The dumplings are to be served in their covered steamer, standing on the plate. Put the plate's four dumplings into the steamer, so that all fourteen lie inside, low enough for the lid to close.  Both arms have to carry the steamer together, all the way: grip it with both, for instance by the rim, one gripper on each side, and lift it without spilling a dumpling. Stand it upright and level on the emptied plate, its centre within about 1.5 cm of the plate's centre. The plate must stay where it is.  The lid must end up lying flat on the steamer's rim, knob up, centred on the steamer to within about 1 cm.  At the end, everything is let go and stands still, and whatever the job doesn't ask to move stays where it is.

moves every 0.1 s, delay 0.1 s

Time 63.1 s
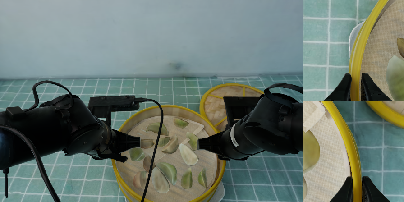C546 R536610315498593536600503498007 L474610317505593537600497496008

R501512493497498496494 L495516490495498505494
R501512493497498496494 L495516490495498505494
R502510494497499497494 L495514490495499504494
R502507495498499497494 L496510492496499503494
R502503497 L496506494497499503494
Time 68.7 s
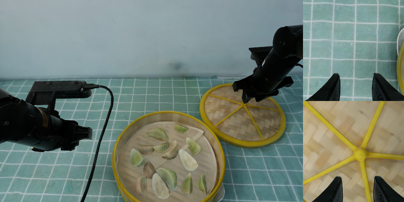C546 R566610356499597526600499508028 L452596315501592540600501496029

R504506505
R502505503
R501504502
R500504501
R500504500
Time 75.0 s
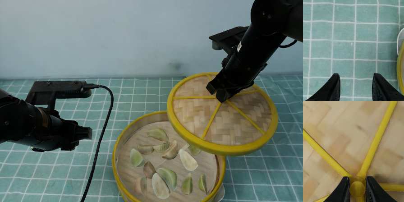C546 R537589337488597520586500551015 L452596315501592540600501496029

R464505476500492501490
R467506477500492500490
R467506476501492500490
R466506475501492500490
R469505478501493500490
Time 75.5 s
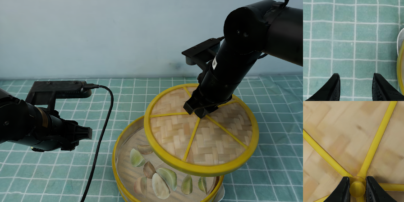C546 R522590326485597518578501562015 L452596315501592540600501496029

R471505480500493500490
R472505481500493500490
R473507481500493500490
R475508483501494500490
R481508488501496500490
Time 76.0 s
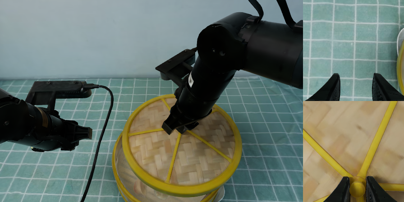C546 R512590318483597516572501570015 L452596315501592540600501496029

R485511491500497500490
R487513493500497499490
R490513495
R493515497
R496516499
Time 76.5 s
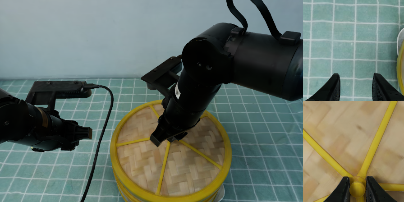C546 R506592314481597516568501573015 L452596315501592540600501496029

R497517500
R498517501
R498517501
R498517501
R498515501
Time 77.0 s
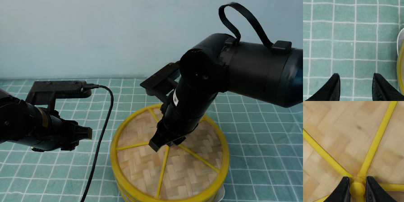C546 R506595314481597516568501573015 L452596315501592540600501496029

R499512501
R499510500
R499509500
R498508500
R498508501
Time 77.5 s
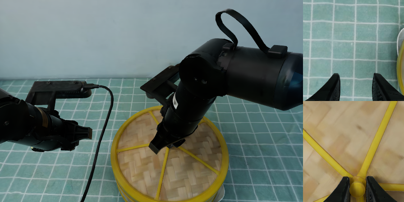C546 R506596314482597516568501573015 L452596315501592540600501496029

R499507500
R499505500
R500502500
hold
hold
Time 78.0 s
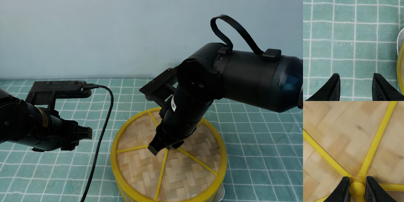C546 R506598314482597516568500573015 L452596315501592540600501496029

hold
R500501500500500500526
R500501500500500500526
R500501500500500500520
hold
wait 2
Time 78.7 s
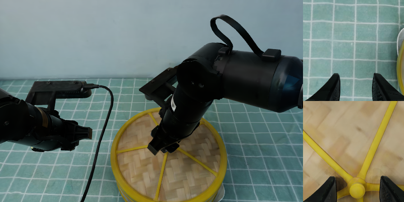C546 R505598314482597517568500573039 L452596315501592540600501496029

hold
R504491496
R507481493
R513477487
R518474483
R519479482
R518486483
R515491485
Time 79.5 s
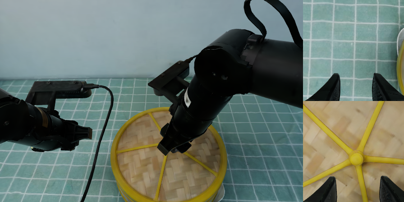C546 R511590309481597517568500573039 L452596315501592540600501496029

R513493488
R511494490
R510494491
R509494491
R509494491
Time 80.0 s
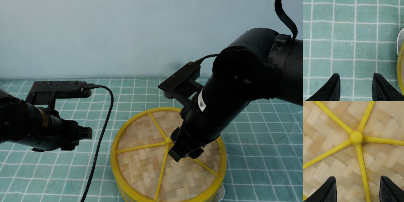C546 R514589306481597517568500573039 L452596315501592540600501496029

R509494492
R507496494
R505497495
R503498496
R503497497
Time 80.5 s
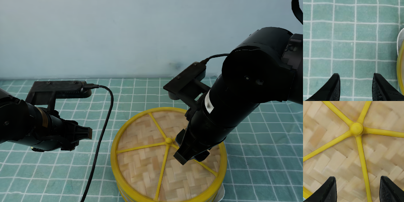C546 R516588305481597517568500573039 L452596315501592540600501496029

R503497497
R503497497
R502498497
R501499498
hold
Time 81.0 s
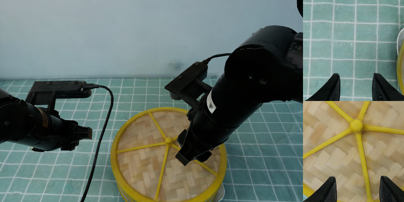C546 R516587304482597517568500573039 L452596315501592540600501496029

hold
hold
hold
hold
hold
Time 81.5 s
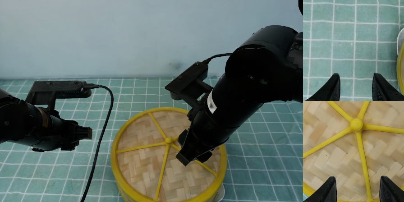C546 R516587304482597517568500573039 L452596315501592540600501496029

hold
hold
hold
hold
hold
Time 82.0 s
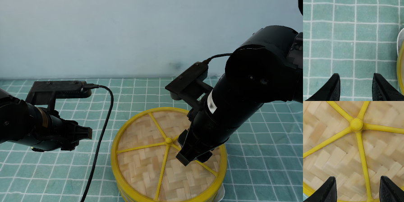C546 R516587304482597517568500573040 L452596315501592540600501496029

hold
hold
